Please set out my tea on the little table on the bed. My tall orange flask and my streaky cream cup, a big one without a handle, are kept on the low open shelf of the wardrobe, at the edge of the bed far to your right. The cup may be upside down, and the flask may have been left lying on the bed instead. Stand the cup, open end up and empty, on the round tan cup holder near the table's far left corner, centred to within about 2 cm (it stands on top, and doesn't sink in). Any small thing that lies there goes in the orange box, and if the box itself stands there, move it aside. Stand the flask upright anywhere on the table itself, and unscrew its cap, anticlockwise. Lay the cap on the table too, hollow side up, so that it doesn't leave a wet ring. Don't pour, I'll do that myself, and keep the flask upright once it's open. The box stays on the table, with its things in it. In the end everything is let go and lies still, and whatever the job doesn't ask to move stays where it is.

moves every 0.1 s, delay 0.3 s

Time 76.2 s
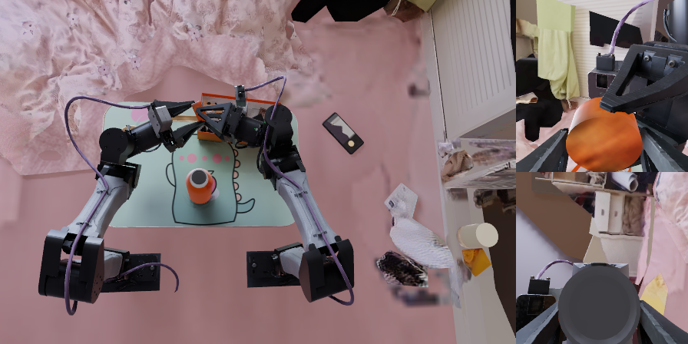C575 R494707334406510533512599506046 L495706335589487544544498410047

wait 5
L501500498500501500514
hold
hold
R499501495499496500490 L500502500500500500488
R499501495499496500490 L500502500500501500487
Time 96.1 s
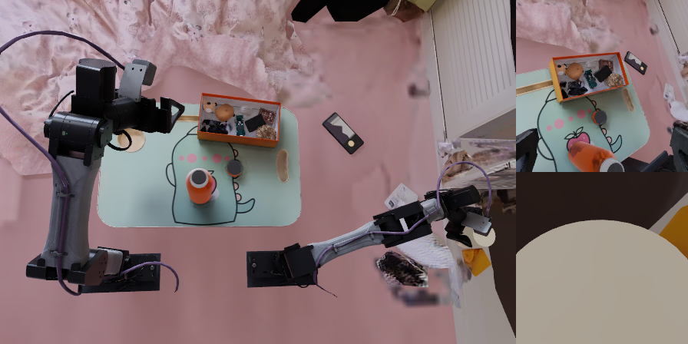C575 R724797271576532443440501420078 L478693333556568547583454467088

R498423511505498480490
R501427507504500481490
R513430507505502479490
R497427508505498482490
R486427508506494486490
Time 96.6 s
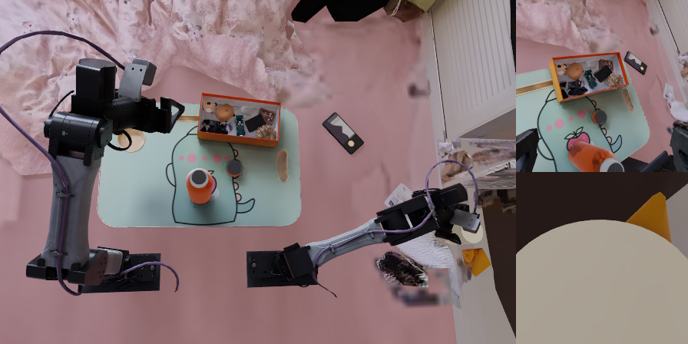C575 R713793273579535449446500416078 L478693333556568547583454467088

R490427508505495485490
R506425510506498481490
R508428511507497481490
R501436509507495484490
R495439509509491488490
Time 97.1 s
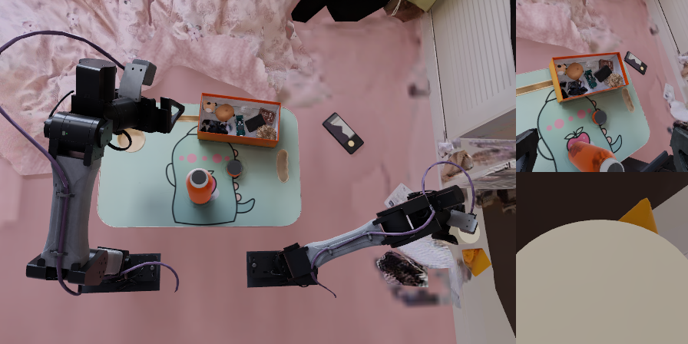C575 R707789274581538456452500412078 L478693333556568547583454467088

R499437510512489489490
R504437510512490488490
R507439509512492487490
R506445505511494488490
R503451503510495490490
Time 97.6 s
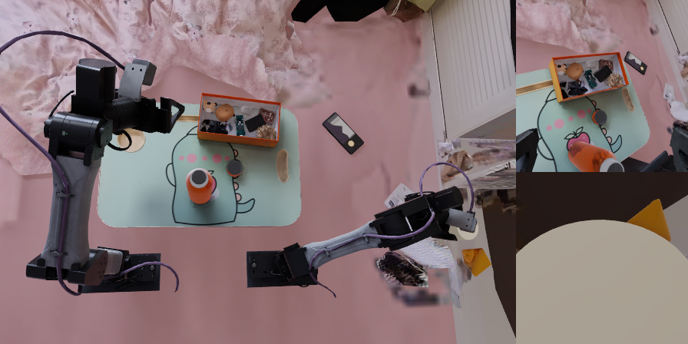C575 R703785277584544469464504407078 L478693333556568547583454467088

R503453502509497490490
R505451503509498489490
R506448503509498487490
R509448502507500486490
R511447501506502485490
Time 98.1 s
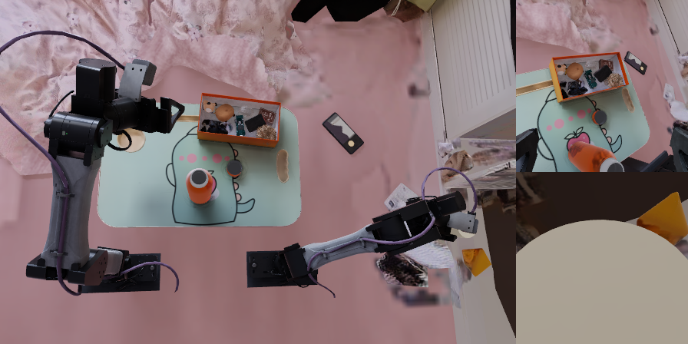C575 R699783279584552484474511404078 L478693333556568547583454467088

R514448500505503485490
R514448499505504484490
R514447498504504484490
R514446498504504484490
R514449498504504484490
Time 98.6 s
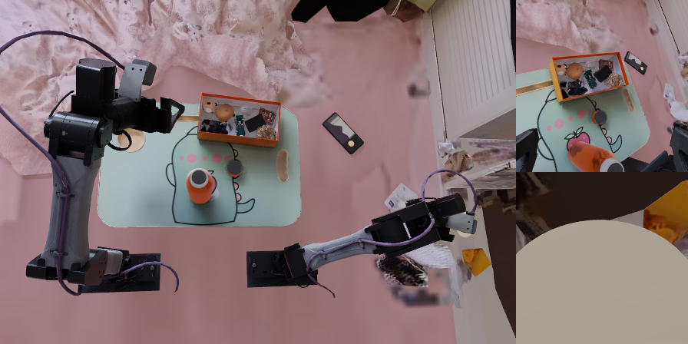C575 R698783280583554488477514404078 L478693333556568547583454467088

R512458497503504486490
R509473497502503490490
R505489498500502494490
R502499499
R501502500
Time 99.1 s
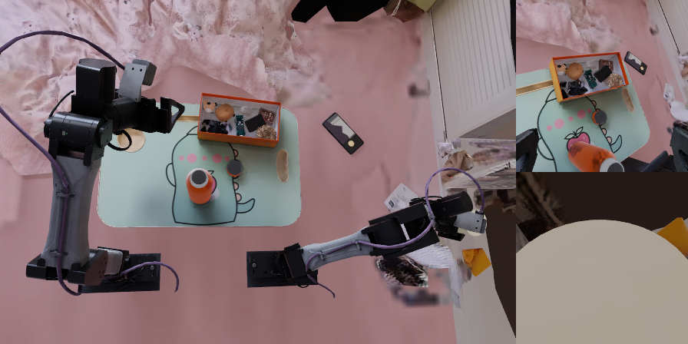C575 R701772280588545488477520405078 L478693333556568547583454467088

R500504501
R500506501
R499506501
R499506501
R499506501
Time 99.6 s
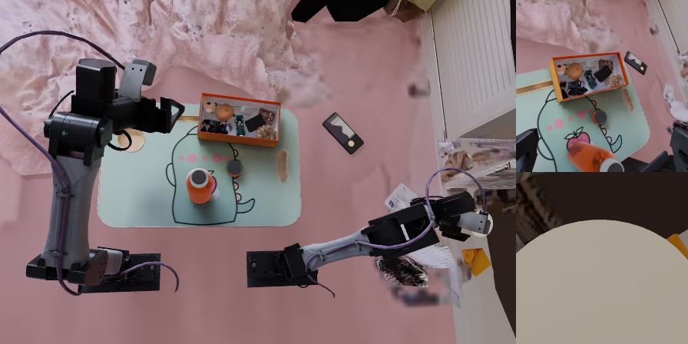C575 R702768280590541487476522405078 L478693333556568547583454467088

R499506501
R499506501
R499506501
R499506506501498502490
R497505522503495503490
R493504546507489504490
R486502574513482507490
R475499607518474509490
R461492632523468513490
R469487599519475510490
R456480605522473513490
R435473616525470518490
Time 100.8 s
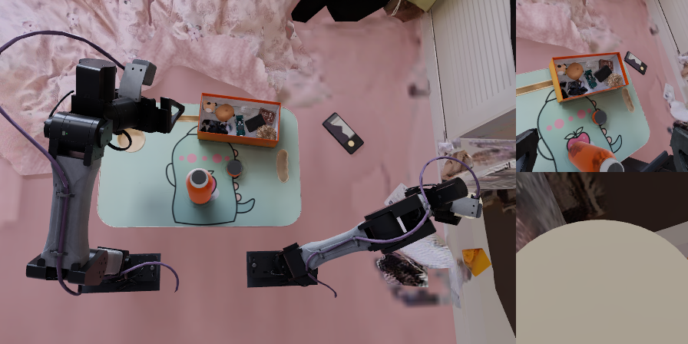C575 R695772304587549509493530405078 L478693333556568547583454467088

R449471586520478515490
R423462606523472519490
R392457618524466526490
R413462588519474522490
R384458592518470530490
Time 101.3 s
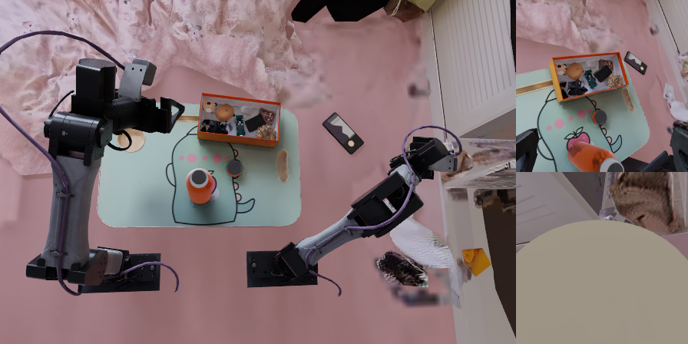C575 R672772343566559547515550415078 L478693333556568547583454467088

R419465557513479523490
R388461558512475531490
R352454558510469539490
R378457543508474533490
R346446540506467538490
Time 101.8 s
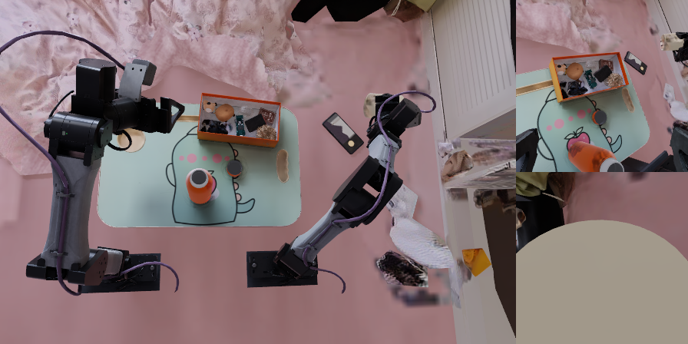C575 R637766372531563571523568430078 L478693333556568547583454467088

R395455519504477529490
R375450506498475536490
R350443492493470541490
R380449488493475534490
R356440474490469538490
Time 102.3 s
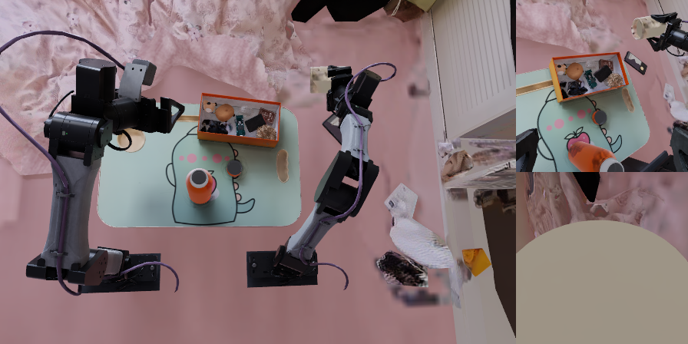C575 R589757388483563576517578440078 L478693333556568547583454467088

R404450474492478529490
R396446459486476532490
R386439445481472534490
R409446451484477528490
R399439438481473529490
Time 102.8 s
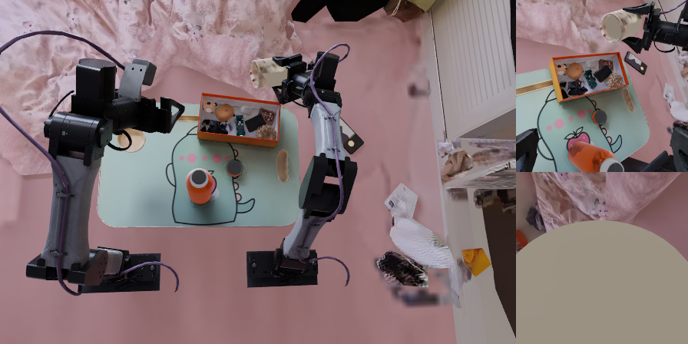C575 R543746384442557558509576435078 L478693333556568547583454467089

R407437430478473529490
R415437425475473528490
R427439425476475525490
R443445432478478522490
R464454446482483517490
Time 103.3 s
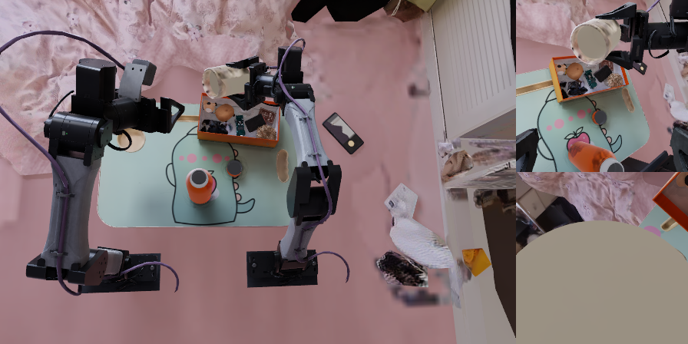C575 R509734369417547529509563423078 L478693333556568547583454467089

R482463462486489513490
R493470473490493510490
R497474477492494509490
R497474478493494508490
R497474478494493508490
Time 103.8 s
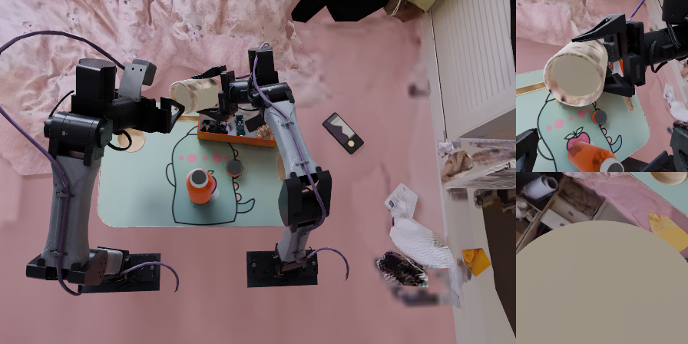C575 R491724354408538507515552416078 L478693333556568547583454467089

R497474478494494508490
R497475480495494508490
R497480483496495507490
R498488488497496506490
R498497494497497503490
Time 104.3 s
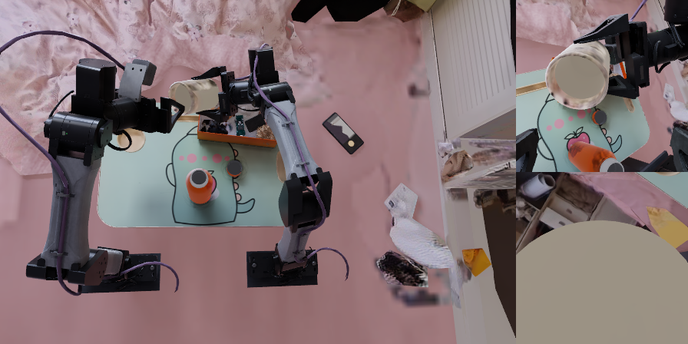C575 R491722352407536505515549414078 L478693333556568547583454467089

R499503498497498502490
R499505500
R500505502
R500506503
R500506503
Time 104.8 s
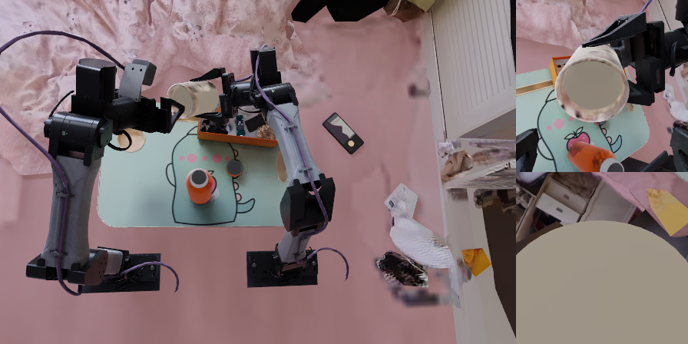C575 R491716347405531500515547413078 L478693333556568547583454467089

R500506503
R500506503
R500506503
R500506503
R500505503
R500502502
hold
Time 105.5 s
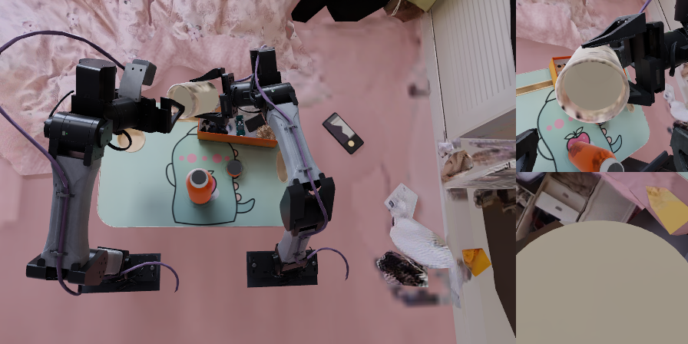C575 R491716347405530499516547413078 L478693333556568547583454467089

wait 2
L500502502
L501504503
L503509507
L505514509
L507518513
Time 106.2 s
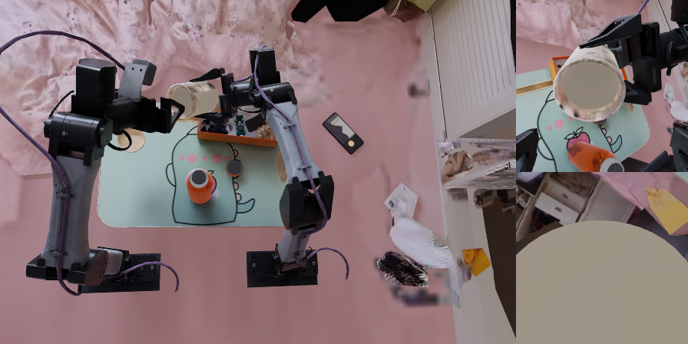C575 R491717348405530499516547413078 L478693333556568547583454467089

L508519515501499501500
L509517517
L509515517503498501500
L508514517503498501500
L508515517
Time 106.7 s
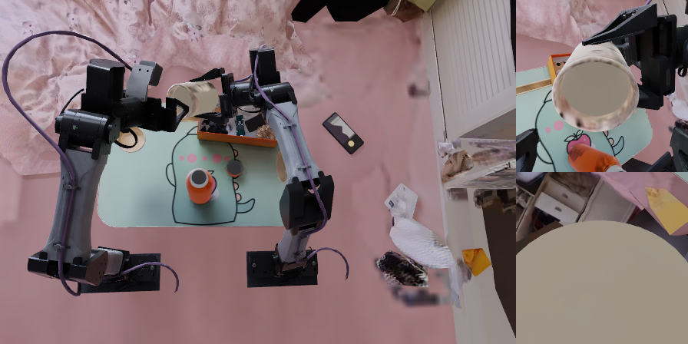C575 R491717348405530499516547413078 L480700336557569545582453467089

L508513516
L509514516
L508514514
L507513513
L505511512
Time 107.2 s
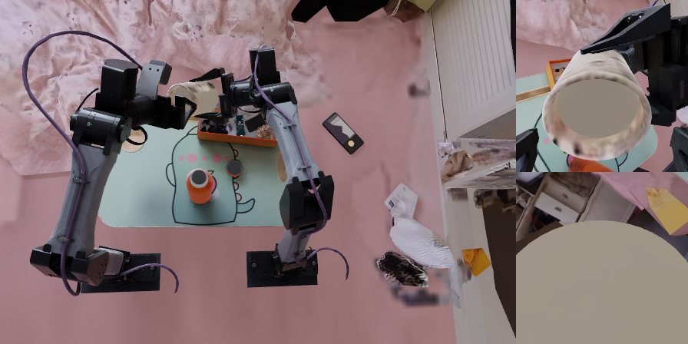C575 R491717348405530499516547413078 L484705340557568546582454466089

L503508510
L503508509
L504509508
L504511508
L503511508
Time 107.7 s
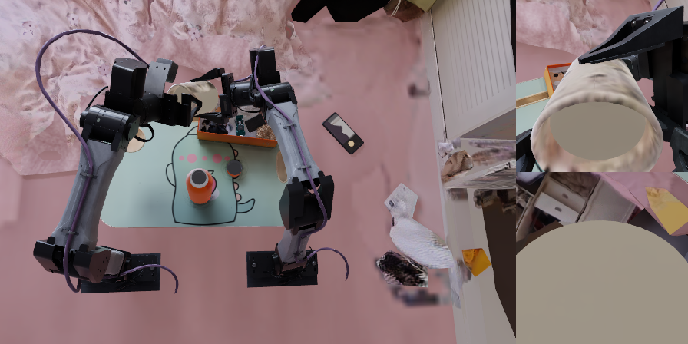C575 R491717348405530499516547413078 L486708342556568547583455466089

L502510507
L501508506
L500507505
L500506505
L500506504
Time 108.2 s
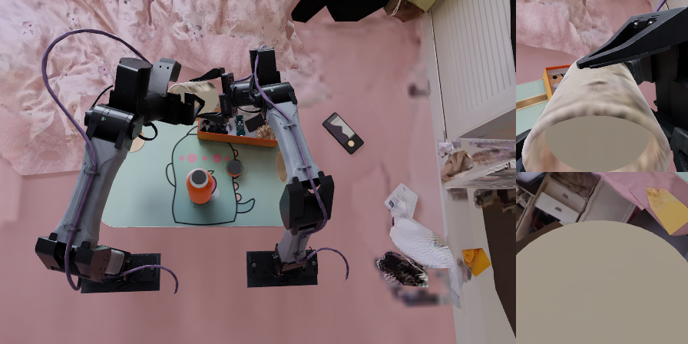C575 R491717348405530499516547413078 L488710344556568547583455466089

L500506504499499501460
L499505504499499501460
L501503501499500500460
L501503501499500500460
L500503500499500500460
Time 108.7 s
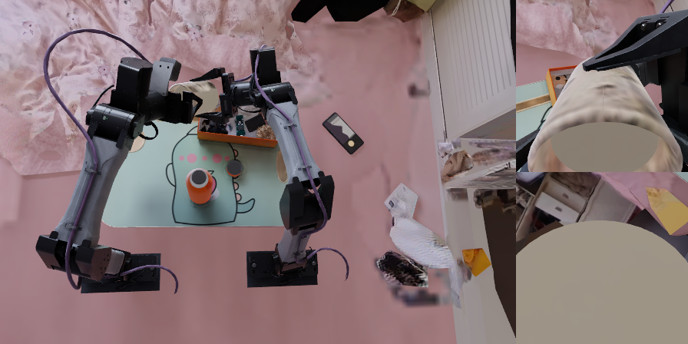C575 R491717348405530499515547413078 L488710345555568548583456467078

L500502500
L500502500
hold
L500502500
hold
hold
L499502499
L499502499
hold
L499502499
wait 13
R500500500500500500514
R500500500500500500513
R500500500500500500511
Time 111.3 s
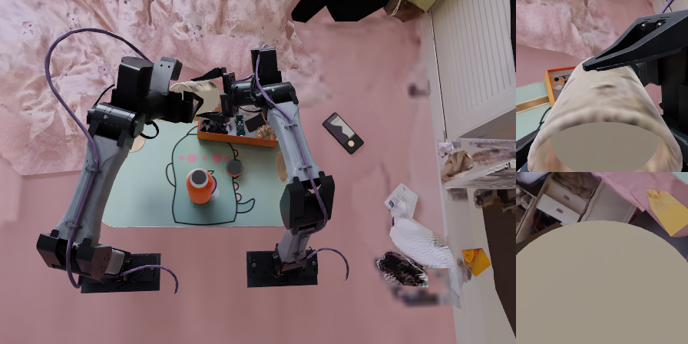C575 R491717349405531500515547413078 L488711345556568548583455467078

R501502500 L502493500503502499490
R501502501 L503488498504503499490
R501502501 L503488498505504499490
R504501501 L503488498505504499490
R507500501 L503488499504503499490
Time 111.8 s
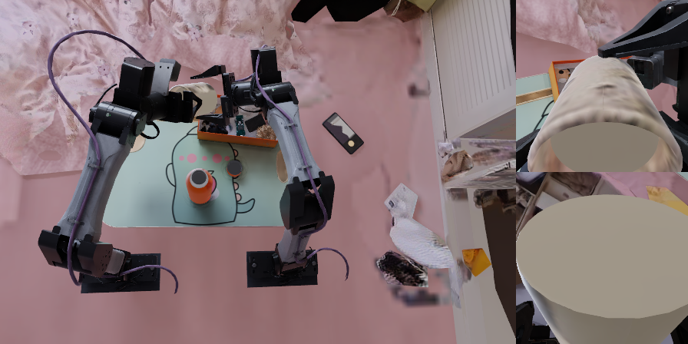C575 R491717348405530499515547413089 L487714345553571546585455472078

R513498500 L503488499504503498490
R519496499 L502489499503502498490
R529494499 L502489499503502498490
R536496499 L502489500503501498490
R538500498497500498500 L502489501503500498490
R536508494493499498500 L502487505505499498490
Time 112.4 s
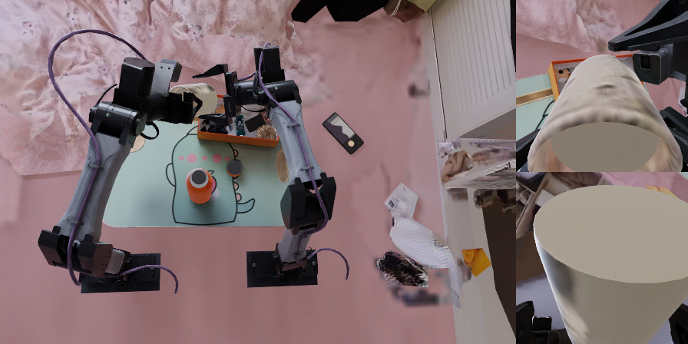C575 R494714348404529500515549414089 L487714345553571545584456470078

R527518492488498498500 L497491507505498500490
R521522490486498498500 L492497507503498501490
R512521490487498498500 L482510508499496505490
R506520491488498499500 L473522508495495509490
R502519493489499499500 L473523507494495510490
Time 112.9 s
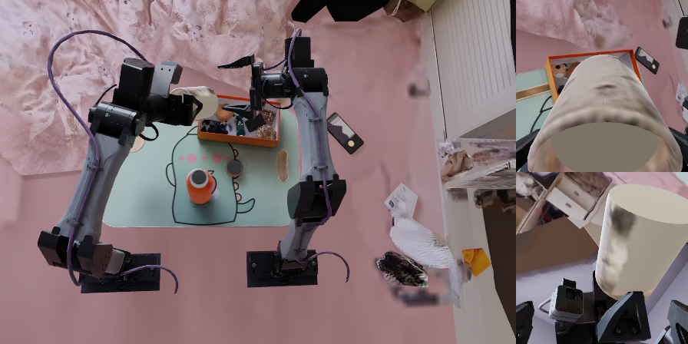C575 R507706350404529504514556419089 L487714343554572543584455470078

R501519496489499499500 L468532508491494512490
R501519498489500499500 L466540509489494514490
R502519498489500500500 L461548509486493516490
R501517499491500500500 L457552508485492518490
R501514498493500500500 L455551506484493518490
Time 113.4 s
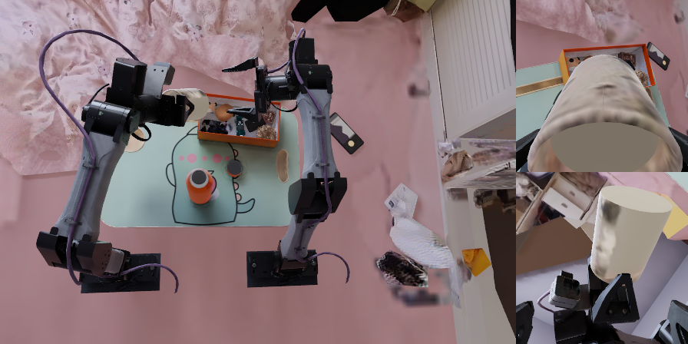C575 R509706349405530502515555418089 L481717343549576542587459473078

R501509498495500500500 L455549504484493518490
R501505499497500500500 L455549503484494518490
R501502500 L455550502483494518490
L455550500483494518490
L454550498482494519490
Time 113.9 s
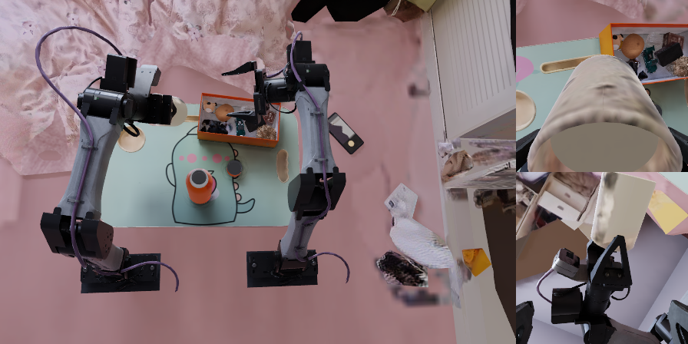C575 R510710348405531500516549414089 L469730345535588532594469484078

L453550496482494519490
L453549495481494519490
L455552493482494518490
L459552492483494517490
L464549490484495515490
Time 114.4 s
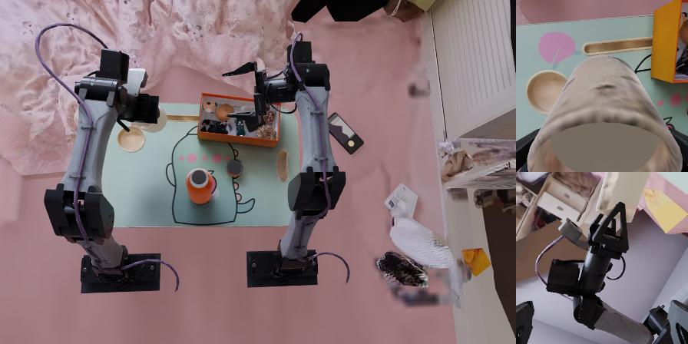C575 R510711348405531499516548413089 L455745347518597519598483493078

L471541488486496512490
L476541486487497510490
L478540485488497509490
L480541484488497509490
L480540484487497508490
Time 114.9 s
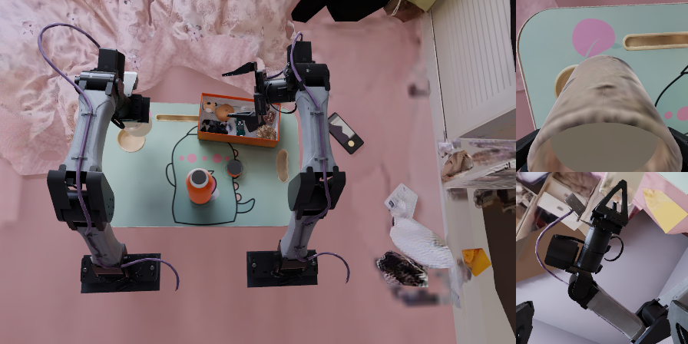C575 R510711348405531499516548413089 L448754349508599512600492498078

L481537484488497508490
L482535484488497508490
L483534483489498507490
L484534482488498507490
L484533481488498507490
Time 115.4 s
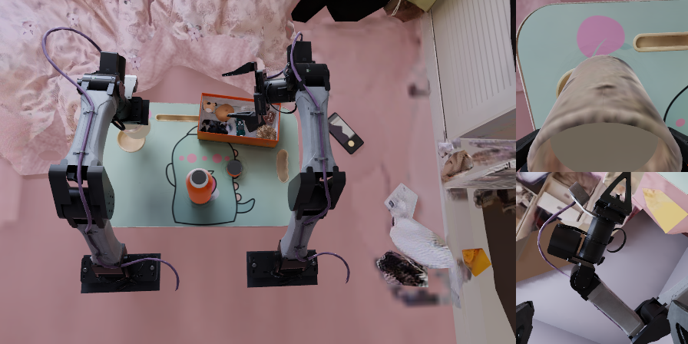C575 R510711348405531499516548413089 L446760349506599511600494498078

L484531481488498507490
L484530481488498506490
L484528481488497506490
L484528480488497506490
L484527479488497507490
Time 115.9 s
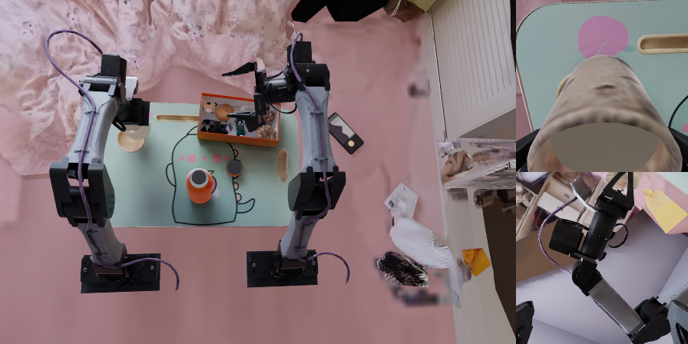C575 R510711348405531499516548413089 L446762350506599511600495498078

L485527479488497507490
L485525479488497507490
L485524480488497506490
L487522481489498506490
L490514485491498504490
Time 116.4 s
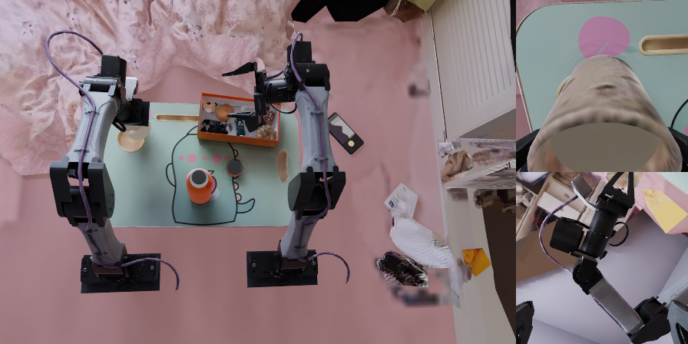C575 R510711348405531499516548413089 L446764350505599511600495498078

L494505490495499503490
L497503493497499501490
L499502495
L500502496
L500502497
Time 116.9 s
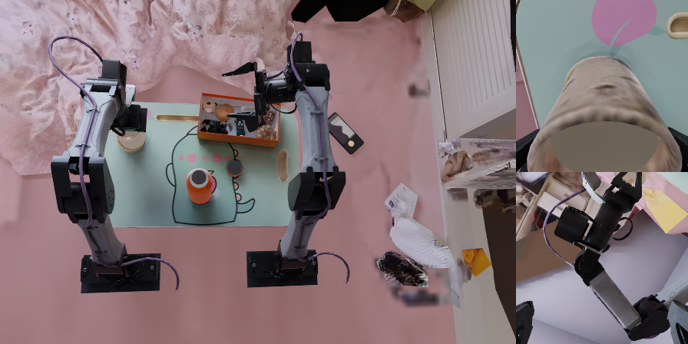C575 R510711348405531499516548413089 L443769346500600503600500500078

L500502498
L500502498
L500502498
L500502498
L500502498
L500502498
L500502498
L500502498
L500502498
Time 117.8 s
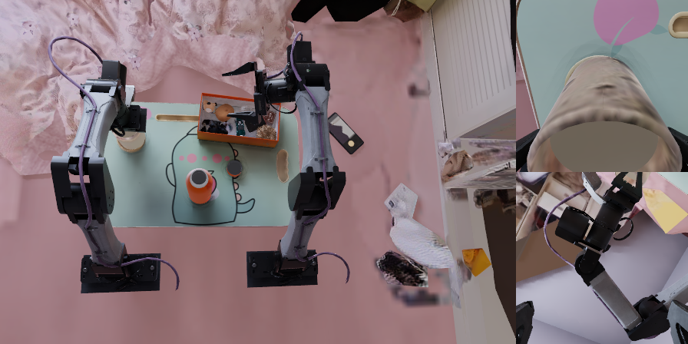C575 R510711348405531499516548414089 L442769346500600503600500501078

L500502498
L500502498498500500514
L500502498498500500513
L500501498498500500512
L501499503
L502497506
L502496507
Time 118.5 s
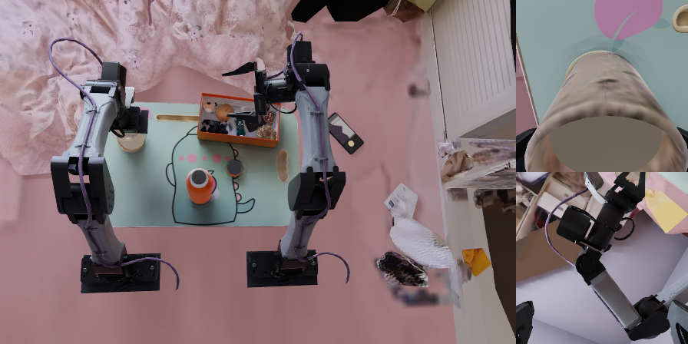C575 R510711348405531499516548414089 L442770344500600500600500501089

L502493508503501500500
L502490508504501500500
L502485505
L501481503
L501472502
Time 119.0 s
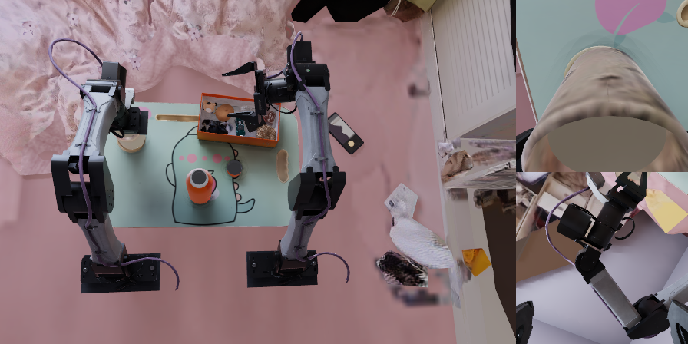C575 R510711348405531499516548414089 L442770344500600500600500501089

L501465502
L501456499
L501449497
L501445495
L501444492
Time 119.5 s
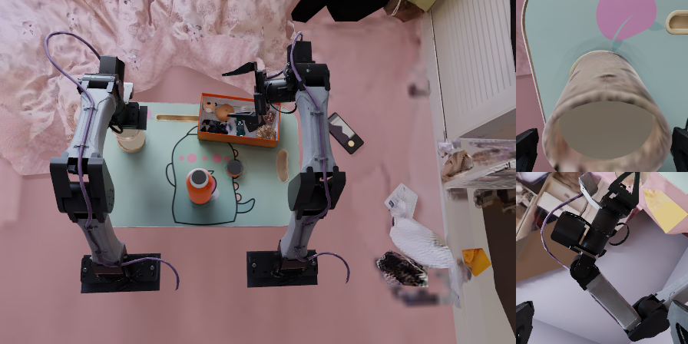C575 R510711348405531499516548414089 L442764346500600501600500501089

L501455490
L501466488
L501482488496501500500
L501491491497501500500
L501497494
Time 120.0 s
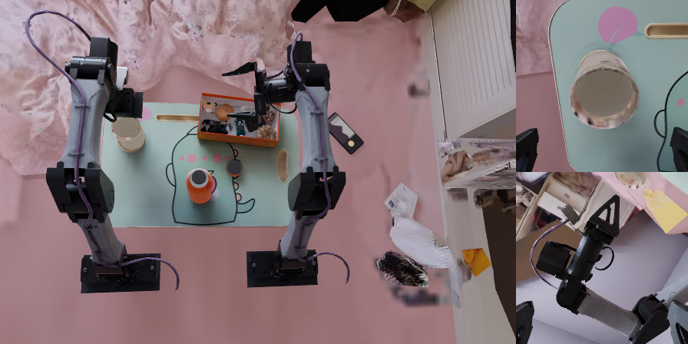C575 R510711348405531499516548414089 L442744347500600504600500501089

L501499497
L501499499
hold
hold
hold
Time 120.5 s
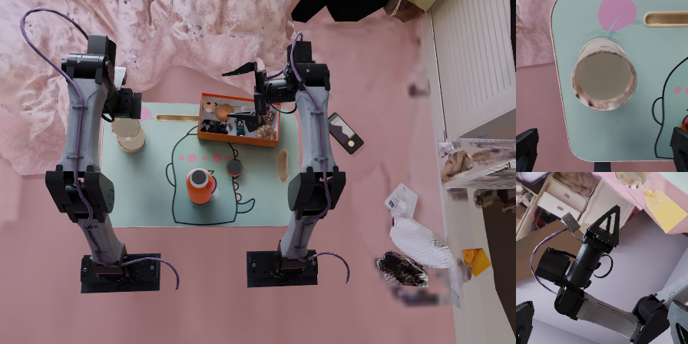C575 R510711348405531499516548414089 L442742345500600501600500501089

hold
hold
hold
hold
hold
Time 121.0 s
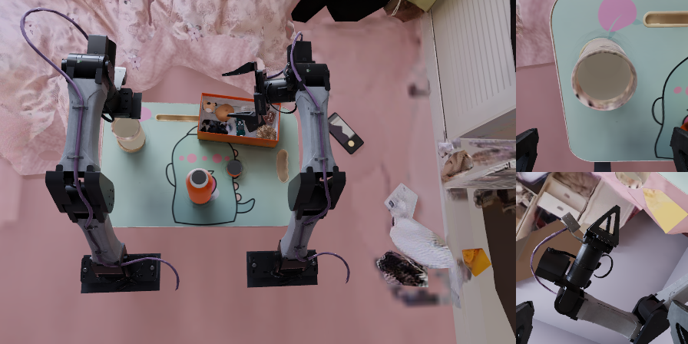C575 R510711348405531499516548414089 L442742345500600501600500501089

hold
hold
hold
hold
hold
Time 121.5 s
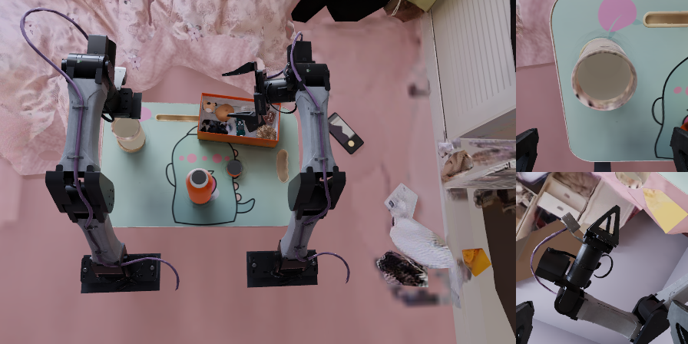C575 R510711348405531499516548414089 L442742345500600501600500501089

done
